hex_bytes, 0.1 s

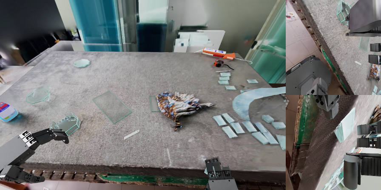R 327 715 206, 25 77 59, -29 64 -71, 59, tips -59 -57 142, -74 -125 141, -50 -143 139, -6 -90 64. L -372 542 210, 35 93 -7, 15 1 99, 123, tips -61 49 146, -92 187 127, -70 213 122, -11 105 32. Base. Camera 738, -1 69 72, 100 1 0

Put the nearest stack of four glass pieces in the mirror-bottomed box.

80480980181480C7F98068008008008008008008008008008008008008008008008008008000A6800800800800800800800800800800800800800800800
